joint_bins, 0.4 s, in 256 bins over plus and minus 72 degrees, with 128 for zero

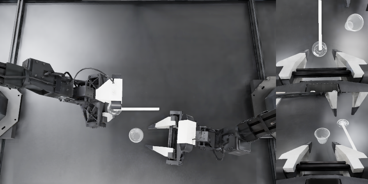R joints 25 26 51 37 -57 -9, -90 -46 35, 11 93 -36, 99 -12 0, 49. L joints 0 7 41 0 15 0, 4 81 44, 0 -44 -90, -100 -1 0, 59. Camera -173 -12 789, 29 1 -96, 0 -100 -1

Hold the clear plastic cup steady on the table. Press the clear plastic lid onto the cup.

128 128 128 128 128 128 191 128 128 128 128 128 128 232
